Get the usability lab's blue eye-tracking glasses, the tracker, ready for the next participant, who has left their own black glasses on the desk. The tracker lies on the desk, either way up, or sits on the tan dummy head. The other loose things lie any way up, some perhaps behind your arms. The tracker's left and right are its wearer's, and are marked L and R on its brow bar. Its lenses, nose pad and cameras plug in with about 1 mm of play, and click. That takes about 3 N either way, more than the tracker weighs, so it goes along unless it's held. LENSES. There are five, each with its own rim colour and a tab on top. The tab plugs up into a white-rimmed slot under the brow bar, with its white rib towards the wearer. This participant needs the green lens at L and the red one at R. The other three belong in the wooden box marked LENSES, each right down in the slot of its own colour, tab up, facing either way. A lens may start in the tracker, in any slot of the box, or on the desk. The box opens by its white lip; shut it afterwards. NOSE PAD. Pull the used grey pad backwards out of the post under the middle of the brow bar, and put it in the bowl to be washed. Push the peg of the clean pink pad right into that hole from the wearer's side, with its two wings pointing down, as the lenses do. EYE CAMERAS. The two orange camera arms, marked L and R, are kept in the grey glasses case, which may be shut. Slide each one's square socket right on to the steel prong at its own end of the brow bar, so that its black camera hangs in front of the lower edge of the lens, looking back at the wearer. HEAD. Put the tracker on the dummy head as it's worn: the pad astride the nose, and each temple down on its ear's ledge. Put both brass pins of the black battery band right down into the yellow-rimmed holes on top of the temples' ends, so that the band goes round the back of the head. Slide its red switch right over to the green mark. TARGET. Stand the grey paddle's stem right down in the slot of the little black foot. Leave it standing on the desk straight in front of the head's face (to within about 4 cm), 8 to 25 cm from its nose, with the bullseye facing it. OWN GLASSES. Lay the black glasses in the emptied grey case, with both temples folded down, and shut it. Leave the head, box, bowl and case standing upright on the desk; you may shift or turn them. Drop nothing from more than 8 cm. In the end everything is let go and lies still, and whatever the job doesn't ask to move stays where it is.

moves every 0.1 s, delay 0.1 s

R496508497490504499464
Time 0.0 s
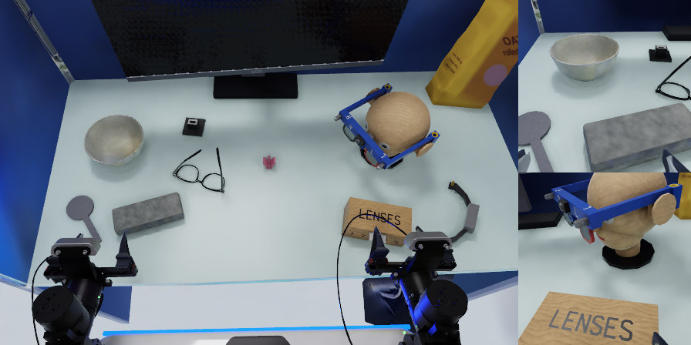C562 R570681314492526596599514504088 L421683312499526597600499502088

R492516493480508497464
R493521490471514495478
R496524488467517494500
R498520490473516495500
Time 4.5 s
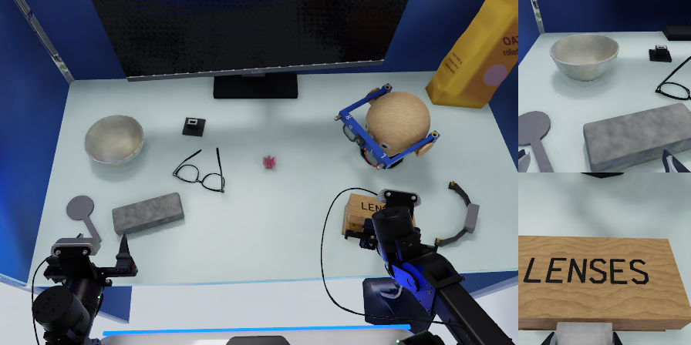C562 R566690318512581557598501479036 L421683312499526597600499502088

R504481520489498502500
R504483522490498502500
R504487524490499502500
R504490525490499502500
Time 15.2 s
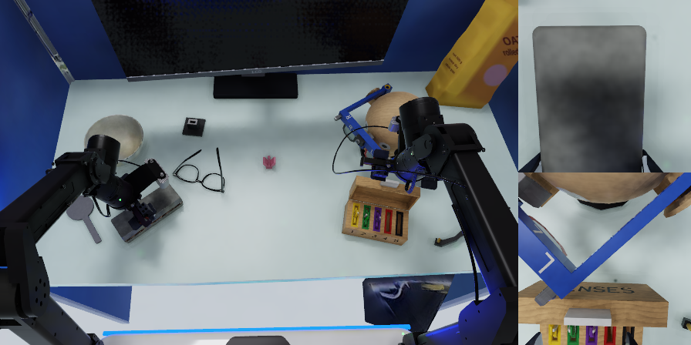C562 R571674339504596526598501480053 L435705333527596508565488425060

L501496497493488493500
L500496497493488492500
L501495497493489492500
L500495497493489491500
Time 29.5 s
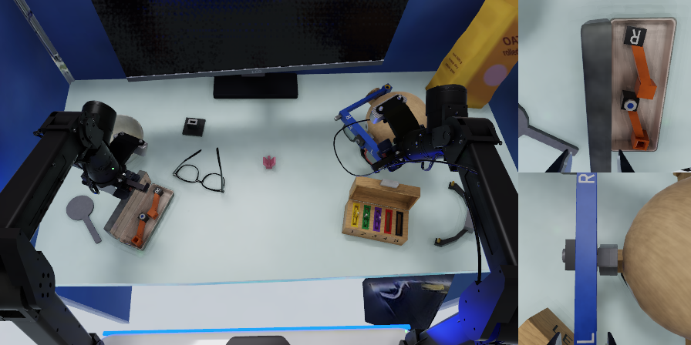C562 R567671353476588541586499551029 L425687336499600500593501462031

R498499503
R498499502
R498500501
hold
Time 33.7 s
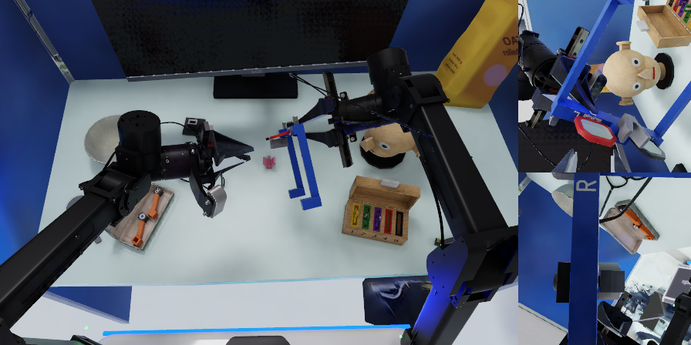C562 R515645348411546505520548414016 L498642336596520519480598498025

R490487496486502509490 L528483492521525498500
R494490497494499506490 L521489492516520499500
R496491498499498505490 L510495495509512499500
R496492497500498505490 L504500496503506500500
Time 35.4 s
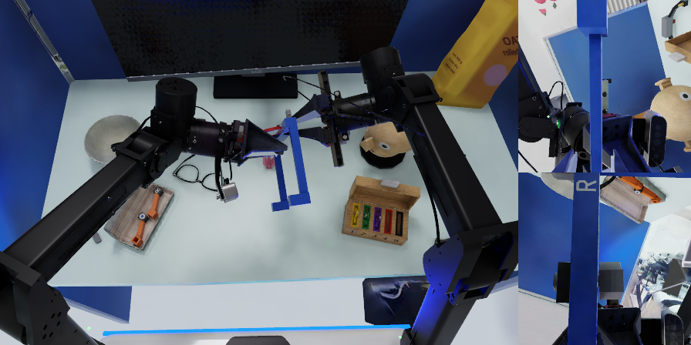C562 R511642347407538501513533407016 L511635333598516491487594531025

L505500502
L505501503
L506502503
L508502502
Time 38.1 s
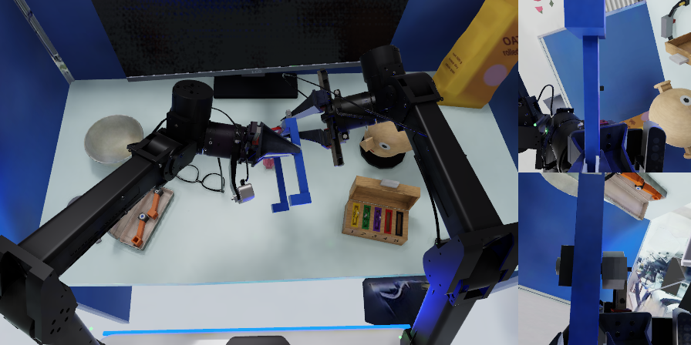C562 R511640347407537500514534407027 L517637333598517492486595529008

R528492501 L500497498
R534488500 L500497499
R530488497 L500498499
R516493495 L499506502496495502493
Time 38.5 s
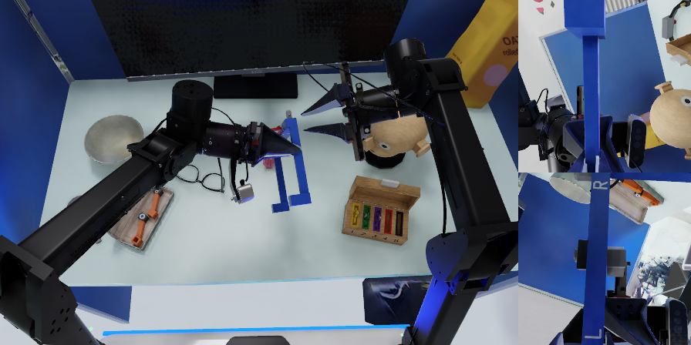C562 R521637348408539502513535407027 L517637333598517491487595529008

R505498496 L499515505491490505493
R498500498 L498530510481481511493
R498499499 L498540513475476514493
L497546515471472516493
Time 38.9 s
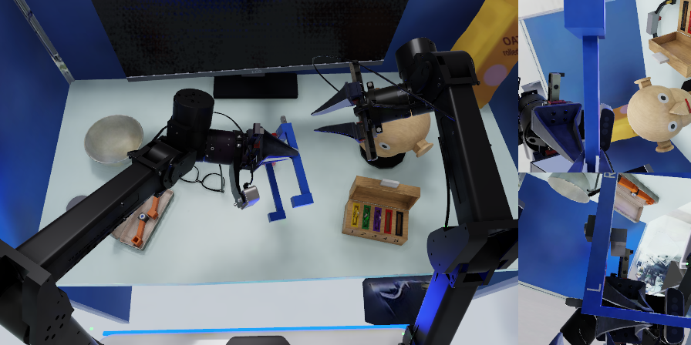C562 R524636347408539501513534407027 L516643335597524502476596514008

L496548516469471517493
L495549515469470517493
L495551514469470518493
L494552514468470518493
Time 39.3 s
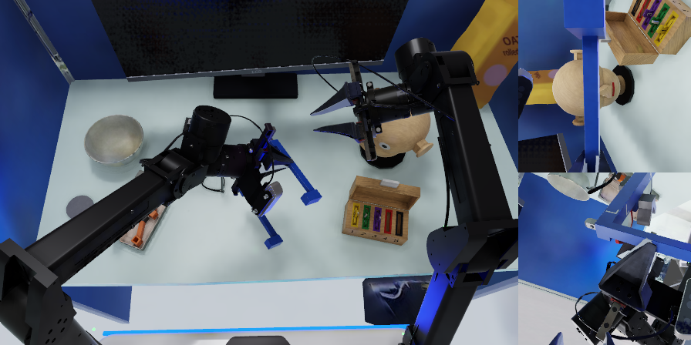C562 R524636347408538501513534407027 L515660339585548521459586469008

L493551513468470518493
L492552512468470518493
L491553510468470518493
L490553508468470518493
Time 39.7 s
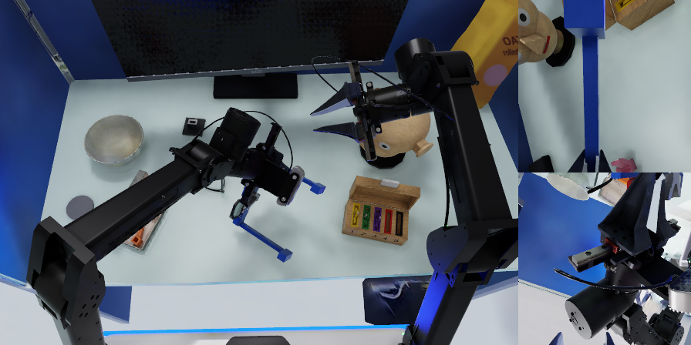C562 R523636347408538501513534407027 L514676344564573525462558428008

L489552507468470519493
L488549504470471519493
L487547501471473518493
L488537498476478515493
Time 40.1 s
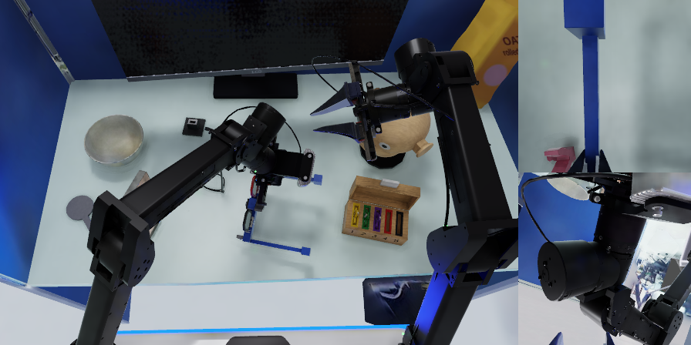C562 R523636347408538501513534407027 L513693349541590514484522404008

L488529496480483512493
L489516494488490509493
L490509492493495506493
L491504493496498504493
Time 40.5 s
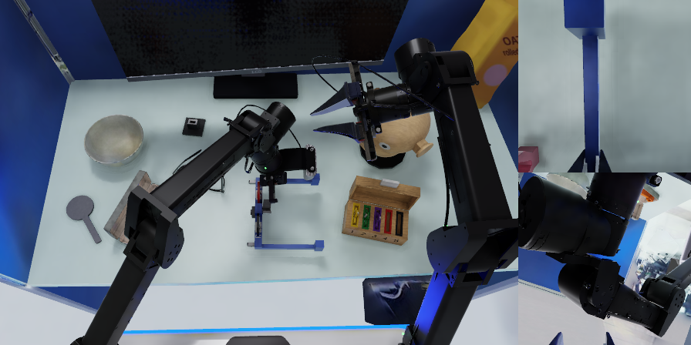C562 R523636347408538501513534407027 L513701349530595503499503400008

L493504495497499503493
L494504494497499503493
L494504494497499503493
L494503495498499503493
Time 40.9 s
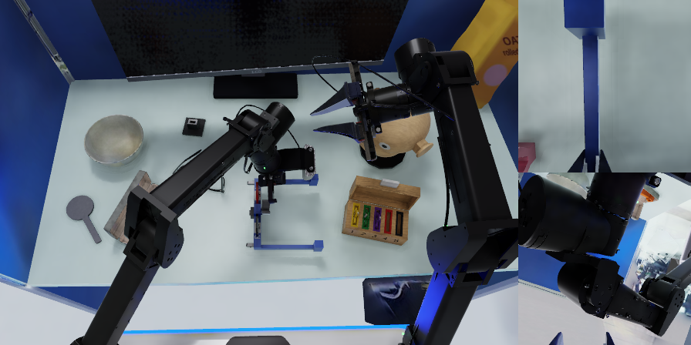C562 R523636347408538501513534407027 L512701349529596502500502400008

L496502497
L498500499
hold
hold
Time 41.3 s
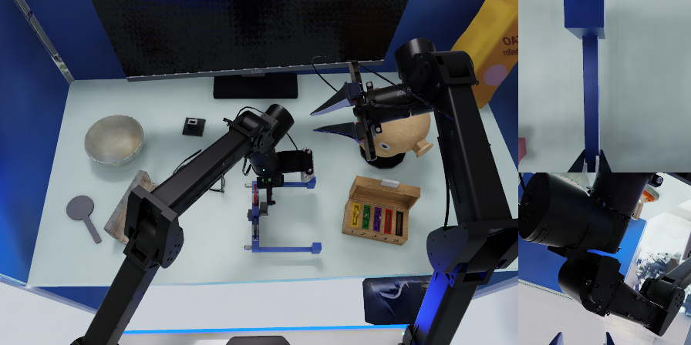C562 R523636347408538501513534407027 L510702348526596501501500400008

hold
hold
L500506501
L500512501
L501515501
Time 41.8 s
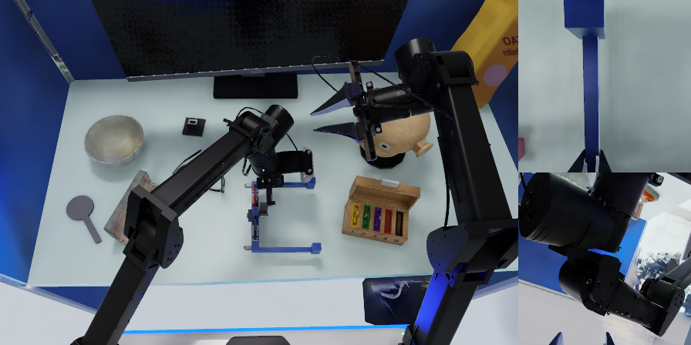C562 R523636347408538501513534407027 L510703348526596500501500400008

L501513502
L501510502
L501509501
L501509501
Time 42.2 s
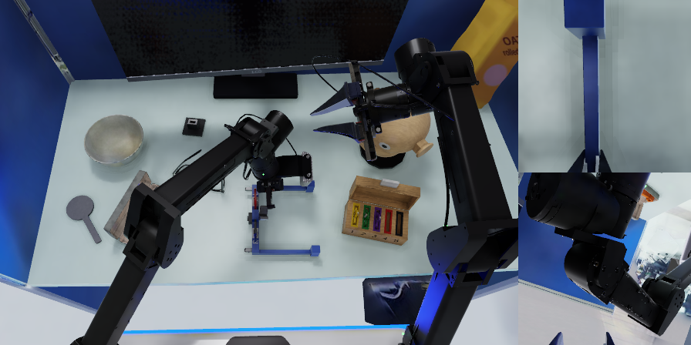C562 R523636347408538501513534407027 L510708348526596501501500400008

L501509501
L501510501
L501510500
L500507500
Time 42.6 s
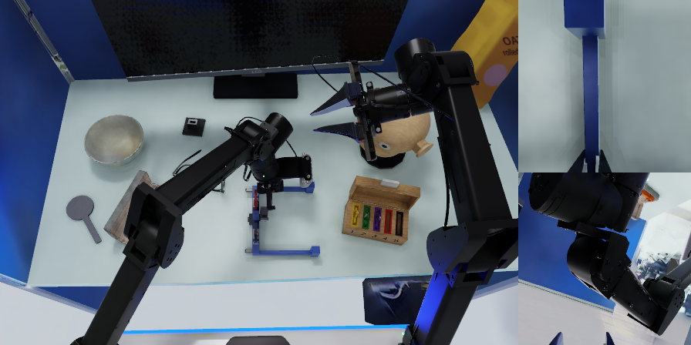C562 R523636347408538501513534407027 L511709348527596501501501400008

L500506499
L500506499499500500514
L500505500499500500513
L500504500500500500509
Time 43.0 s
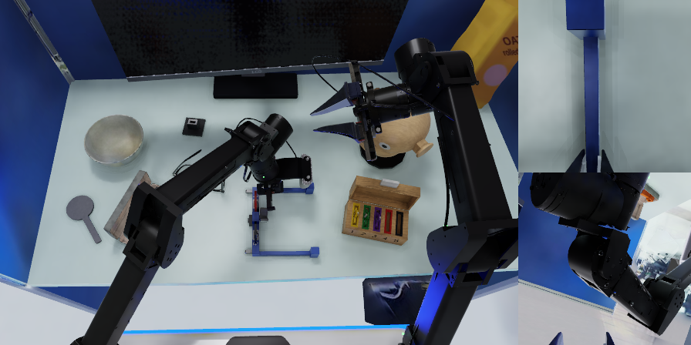C562 R523636347408538501513534407027 L511710348527596501501501400015

L500504499
L500504499
hold
hold
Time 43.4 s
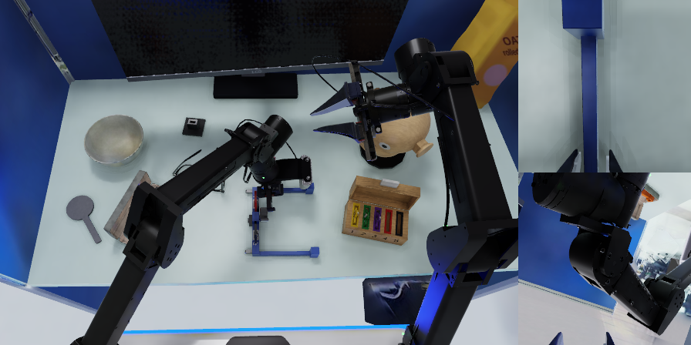C562 R523636347408538501513534407027 L511711348527596501501501400019

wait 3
L495488500
L492476500
L491465496497488500500
L491461495495477499500
L492466490492466499500
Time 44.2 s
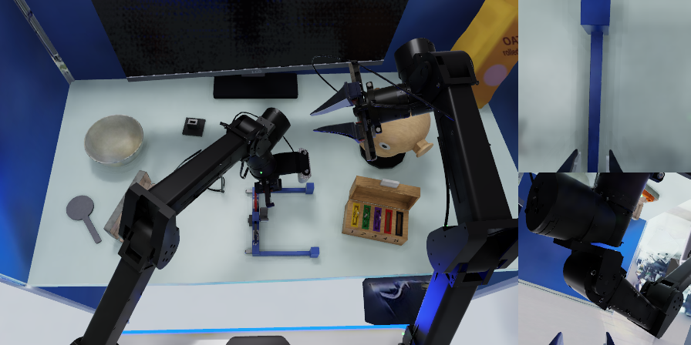C562 R523636347408538501513534407027 L509703347527596502510499400019

L493470488491460499500
L494476486489457498521
L496480485488456498521
L497484485487456498511
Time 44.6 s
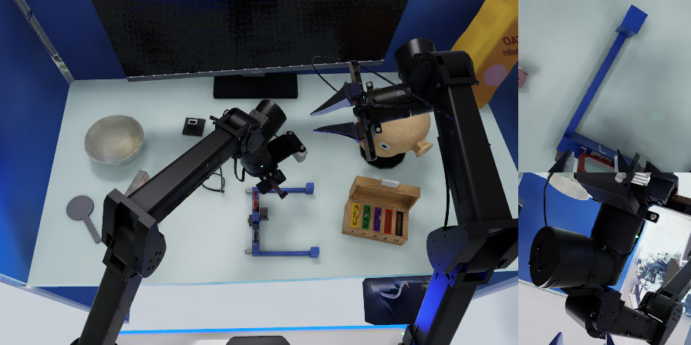C562 R523636347408538501513534407027 L507692344527596505555488418034

L497486485487456498500
L497489485487456498500
L496491487487456498500
L497493488487456499500
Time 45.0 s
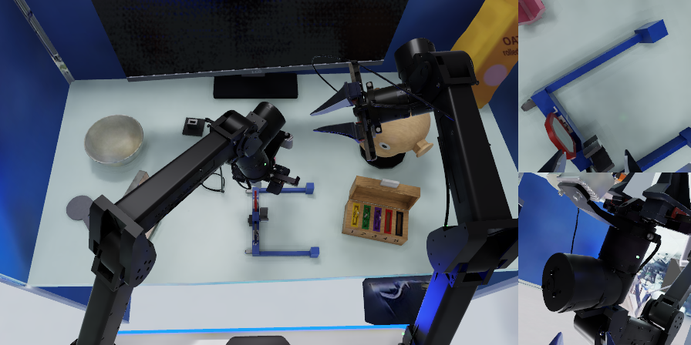C562 R523636347408538501513534407027 L506687339527596504589477461039

L497495489487457499500
L496497489486457499500
L495498490486456499500
L496499491487456499500
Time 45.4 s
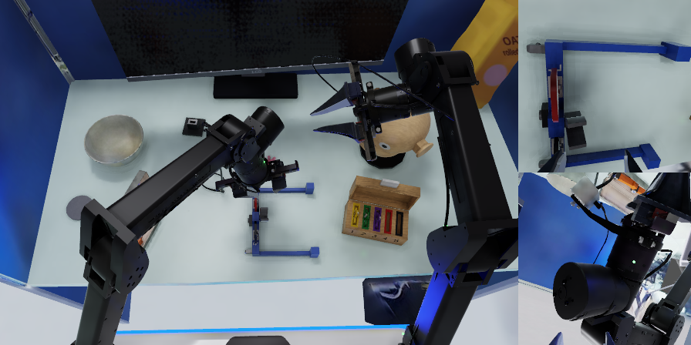C562 R523636347408538501513534407027 L505686335525597502595475517039

L497500491487456499500
L497502492487457499500
L496503493487456499500
R495518502496500497492 L496505494487456499500
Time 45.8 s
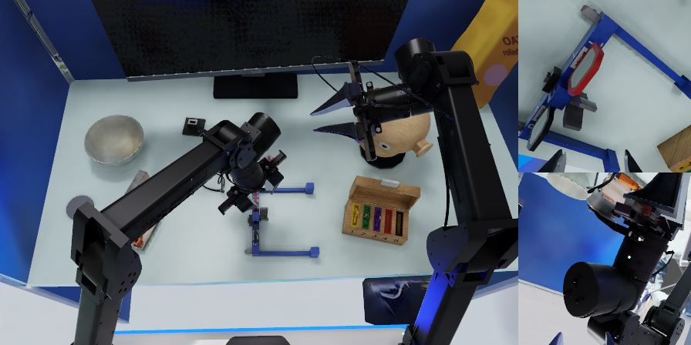C562 R523636347408538501513534407027 L503687333524597500571482568039

R490536503492500494492 L496507494487456499500
R488558506487502488500 L497509495488458499500
R489569508486504484500 L498510495489460499500
R487574511488506480500 L499509497492468499500
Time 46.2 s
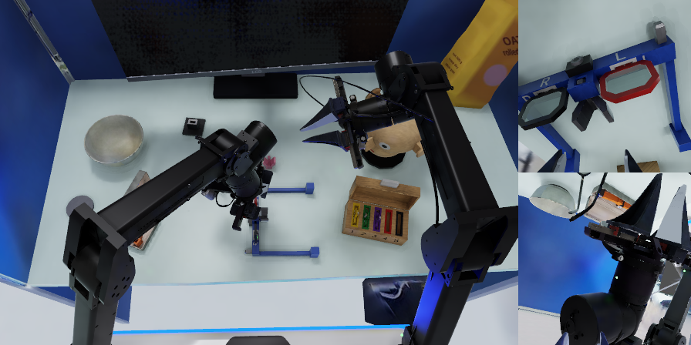C562 R519650347411546495516521404020 L501691331524597499526495596039

R485574512492507479500 L499507498494476499500
R482573514497509477500 L500503499497487499500
R482572515500511476500 L501500499499495500500
R492569509500512476500
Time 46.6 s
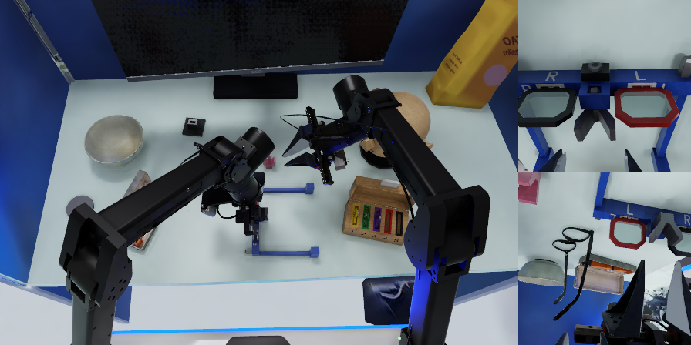C562 R512678349426567495513507401020 L500694330525597499500501600039

R504568502498513477500
R513554498497511482500
R515540497498509486500
R510519500500506492500
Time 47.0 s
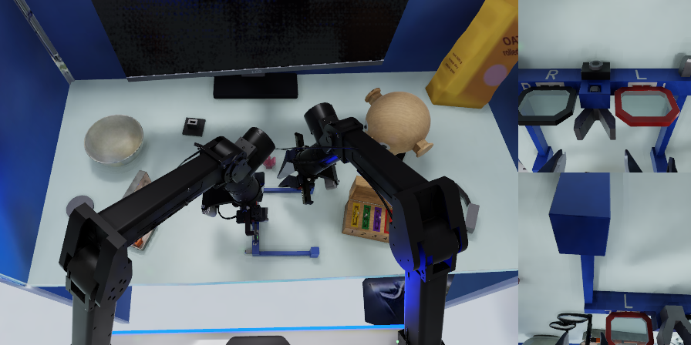C562 R512701348444583499503501400020 L501693330525597499500501600039

R505508502501503496500
R503502503
R503502502
R503502501
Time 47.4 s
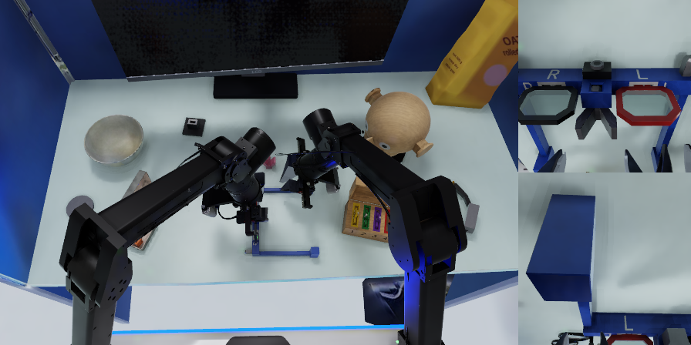C562 R513704348447585501501501400020 L501693330525597499500501600039

R503502501
R502501501
hold
hold
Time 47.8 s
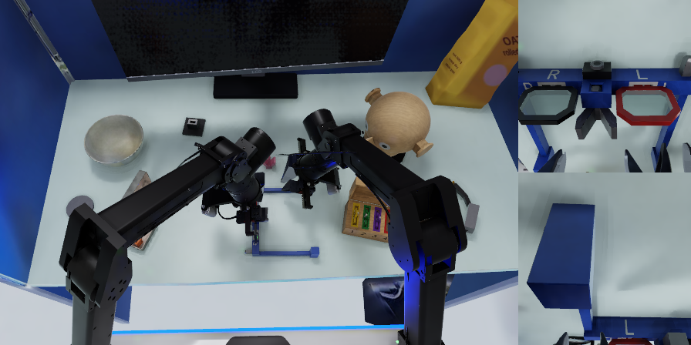C562 R514705348449586501500501400020 L501693330525597499500501600039

hold
R495507501 L502508500
R489515501 L505516500500499499500
R488520500 L506520500
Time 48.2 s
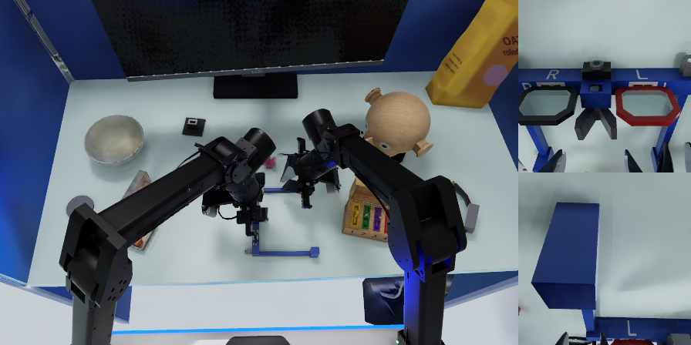C562 R513706348449586502500502400020 L501694330525597500500500600039

R490520499 L506520501
R495511501 L504513501
R498505501 L502508500
R500502500 L501505500
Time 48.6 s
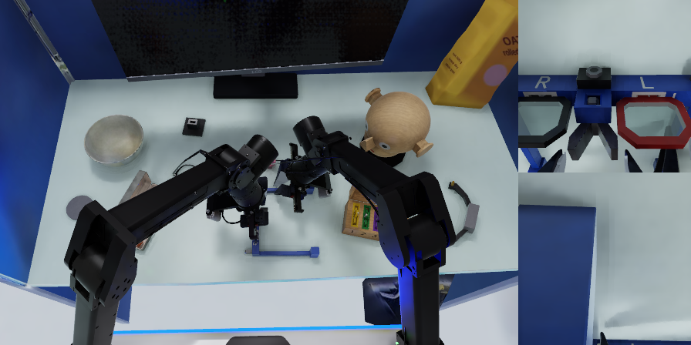C562 R510711348449586502500502400020 L502699330526597500499500600039

R500503500 L501505500
R500503500499500500480 L501505499499501500461
R500502500499500500480 L501504499499501500461
R500500500499500500493 L501503500499500500470
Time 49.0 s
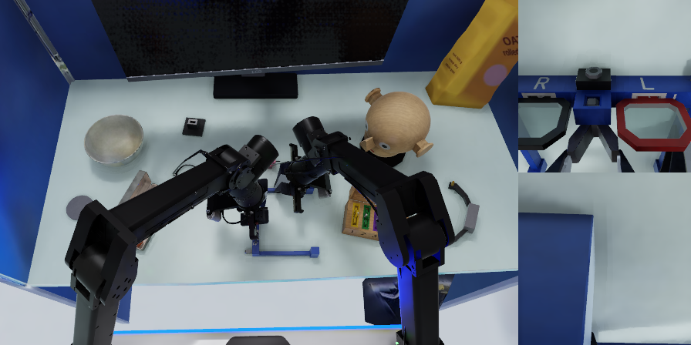C562 R510711348449586501500501400008 L503699330526597500499500600031

R500500500500500500493 L501503500499500500470
R500500500500500500493 L501503500500500500470
R502505498499500498493 L505501498499501498490
R504510496498501497493 L510499497499502495490
R503508496498501497493 L514498496499502494490
R501507496498501498493 L517497495499503493490
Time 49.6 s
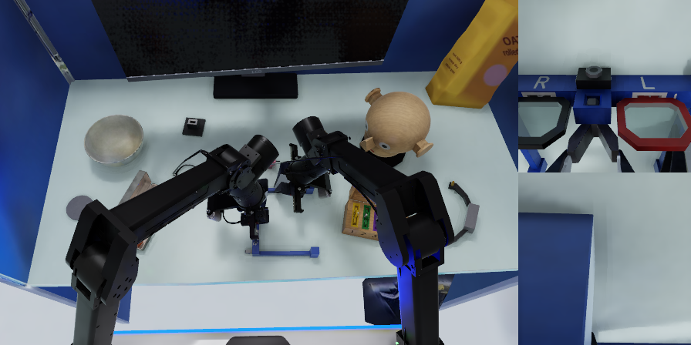C562 R510712348449586501500501400008 L503699330527596500499500600031

R502508496498501498493 L513497495499502495490
R502508496498501498493 L506498497
R502508496498500498493
R503508496498500497493 L501499501500499502490
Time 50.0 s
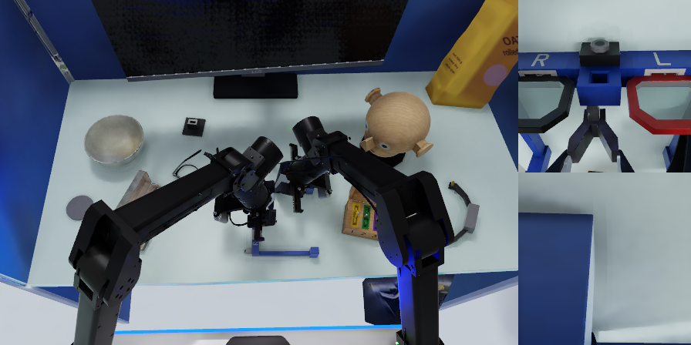C562 R510711348449586501499501400008 L507699329531595498502502600031

R504508496498500497493 L501499502
R505509496498500497493 L500500502501499504490
R503506497499500498493 L499500502501498504490
R502503498 L499499502501498503490
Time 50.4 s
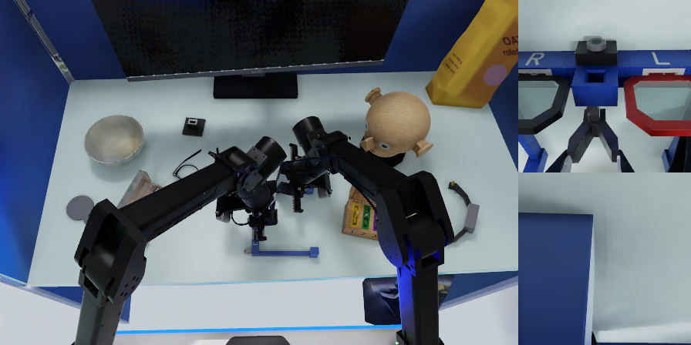C562 R510711348449586501499501400008 L508700329529596499501501600031

R501501499500500500493 L498499502
R500499500 L498498502500499502490
L500498501
L502498501
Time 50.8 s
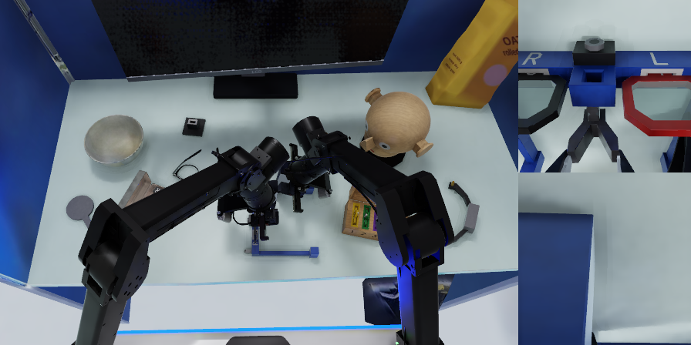C562 R510711348449586501499501400008 L508700330527596499500501600031

L501498500
L499497500
L498497501
L498497501
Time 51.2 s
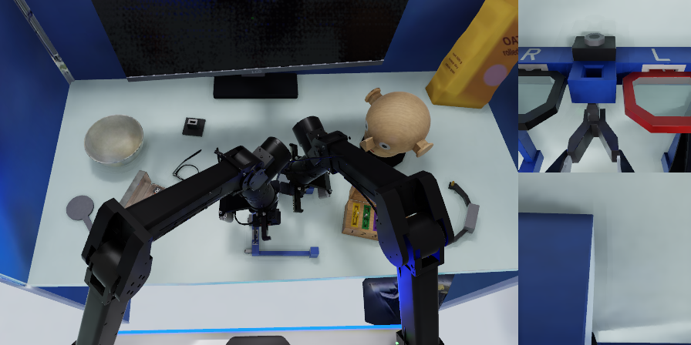C562 R510711348449586501499501400008 L509701330527596499500501600031

L498497501
L498497501
L499497501
L499498500
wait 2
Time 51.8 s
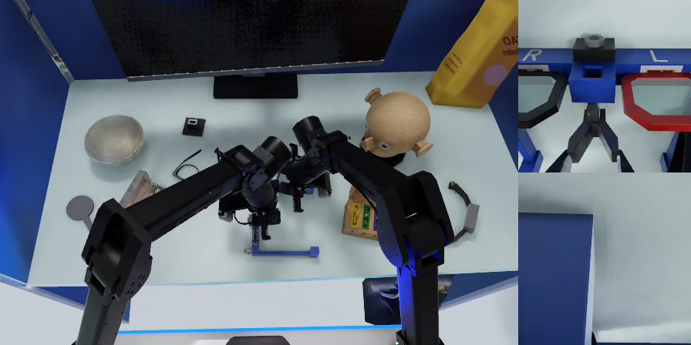C562 R510711348449586501499501400008 L509700330526597499499501600031

L499485500
L499471500
L485466500499501501490
L471470499497503503490
L450478506498508506490
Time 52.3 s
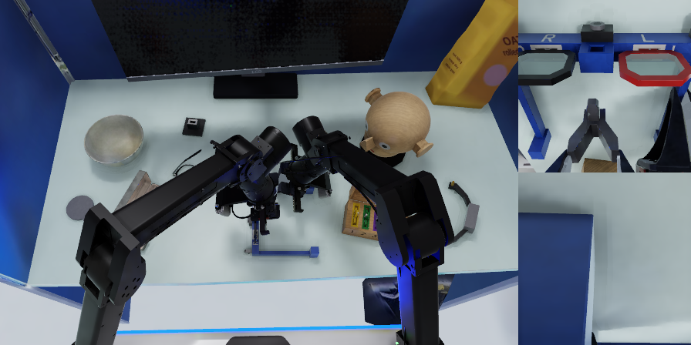C562 R510711348449586501499501400008 L506691330525597499500502600031

L437482515501514508490
L432486524506519510490
L432489528510522511490
L433491529511524512490
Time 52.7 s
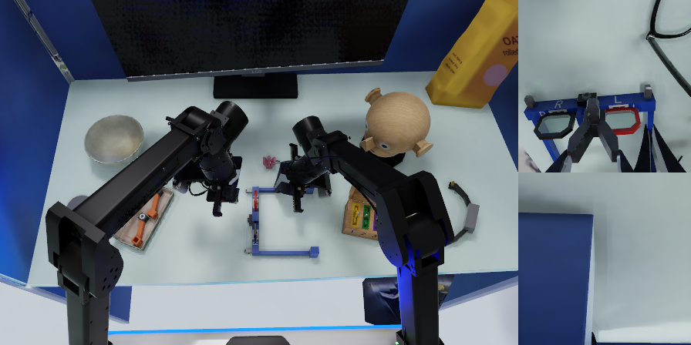C562 R510711348449586501499501400008 L483684337516599498515500599031

L433492530510525514490
L433496530509525515490
L432497531509524516490
L433499533508523516490
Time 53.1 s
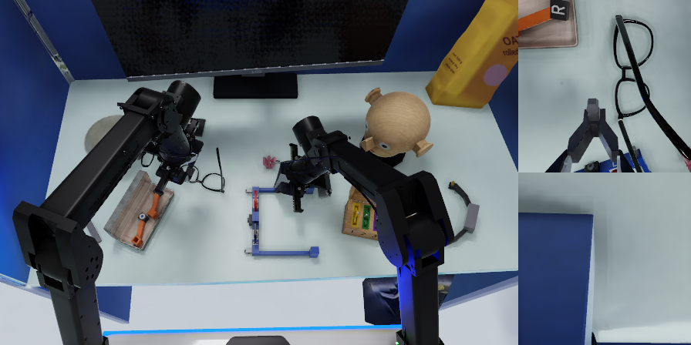C562 R510711348449586501499501400008 L458681348501600507542493590031

L434500535508522516490
L436504539508519516490
L437509543508517516490
L442511544508515516490
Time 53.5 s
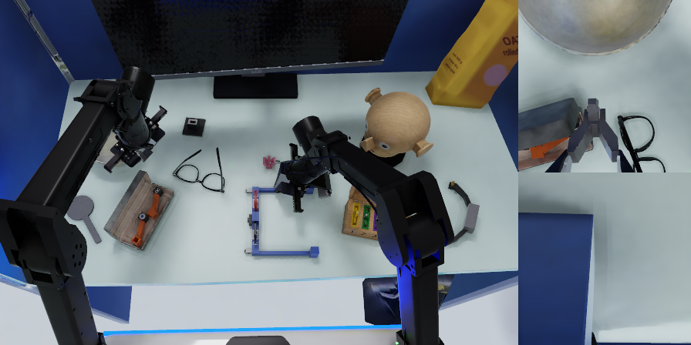C562 R510711348449586501499501400008 L433682361486597518563494577031

L445510544509514515490
L457507536507511512490
L468504529506508509490
L483502517504505506490
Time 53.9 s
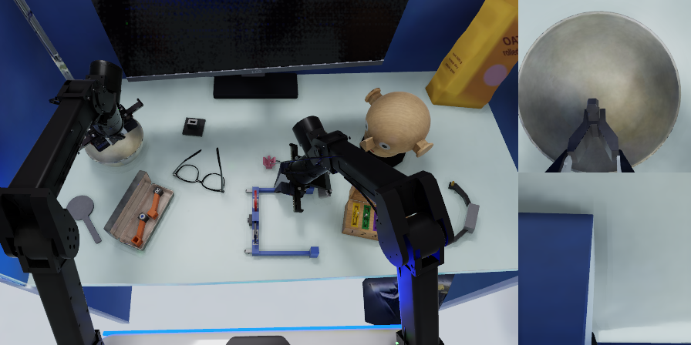C562 R510711348449586501499501400008 L414686374476593529574498568031

L494501509502503503490
L499500505
L499501503
L499501502
